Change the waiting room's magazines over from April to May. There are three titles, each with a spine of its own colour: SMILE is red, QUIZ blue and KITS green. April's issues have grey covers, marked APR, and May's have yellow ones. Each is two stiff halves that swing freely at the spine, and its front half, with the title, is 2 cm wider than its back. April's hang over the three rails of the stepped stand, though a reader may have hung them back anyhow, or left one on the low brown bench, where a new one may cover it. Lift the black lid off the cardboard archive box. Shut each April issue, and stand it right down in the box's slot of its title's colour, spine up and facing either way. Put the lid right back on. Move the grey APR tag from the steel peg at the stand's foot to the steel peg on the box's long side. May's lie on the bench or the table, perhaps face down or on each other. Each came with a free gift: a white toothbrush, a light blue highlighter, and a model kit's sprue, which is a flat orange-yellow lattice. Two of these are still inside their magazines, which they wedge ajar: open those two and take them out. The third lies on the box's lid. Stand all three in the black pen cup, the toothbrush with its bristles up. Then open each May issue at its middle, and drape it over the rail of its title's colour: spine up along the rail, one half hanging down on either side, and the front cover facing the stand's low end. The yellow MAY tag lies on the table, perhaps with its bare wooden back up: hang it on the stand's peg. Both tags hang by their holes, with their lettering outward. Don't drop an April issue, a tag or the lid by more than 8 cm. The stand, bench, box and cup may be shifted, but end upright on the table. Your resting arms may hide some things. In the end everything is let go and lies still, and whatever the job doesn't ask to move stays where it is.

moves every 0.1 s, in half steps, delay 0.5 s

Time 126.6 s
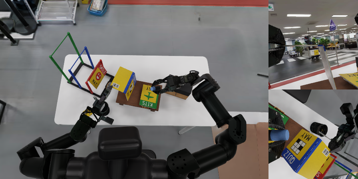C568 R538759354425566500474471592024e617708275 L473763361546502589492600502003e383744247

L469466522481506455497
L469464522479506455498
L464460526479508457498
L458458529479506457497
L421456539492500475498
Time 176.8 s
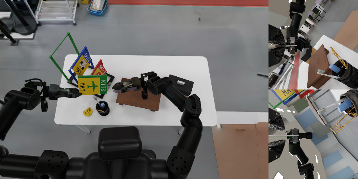C568 R476754349405496470527444422023e581723302 L435746339594532510473556578003e365698253

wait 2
R497530516509508487513 L489468519500490498497
R492558530516514473513 L476434539502478496497
R492572538522518465526 L460406564506468494498
R489582543524520461520 L453402575504462492498
R489584543525522459530 L444410587507456490498
R487584543525522459522 L438420592507452490498
R488582539524520461523 L434440598507450488498
R484584539525518459514 L434450600507448488498
R482584537525518459508 L431484602505446488497
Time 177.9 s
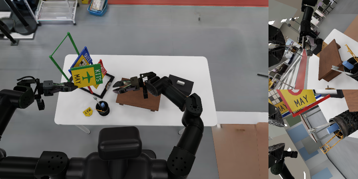C568 R474768356404520483506451413043e582721303 L429734348592528527461557572003e365696250

R482582539526520462500 L432510600503446488497
R486576533522518465500 L449546579499456490497
R484570527518514469500 L466558562500466492497
R491540515509508483500 L488546531498484494497
R496514500 L506524504
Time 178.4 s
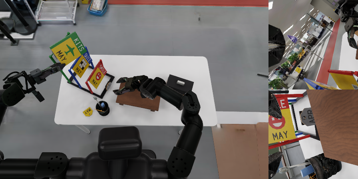C568 R472791370418556512471478407076e579719305 L412717375572516568438559552003e365695248

R506504502 L504506498
L502504500
L502504500
L502504498
L502504498
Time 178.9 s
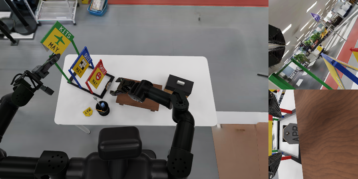C568 R469806377436570531458502409077e568721308 L401723391549511587429563532003e365697251

L502504498
L502504498
L502504498
L504504498
L502504500
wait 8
L502516504
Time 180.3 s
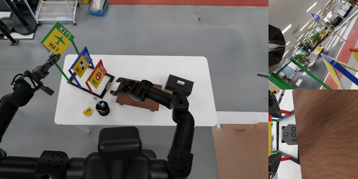C568 R469807377437571531457502410077e568721308 L401724391549511587429563532003e365698251

L502532506502498498497
L502552502
L504566498500500504497
L502566498501500508497
L500560498501500508497
L500552498502500506497
L500546498502500506497
L500542498501500508497
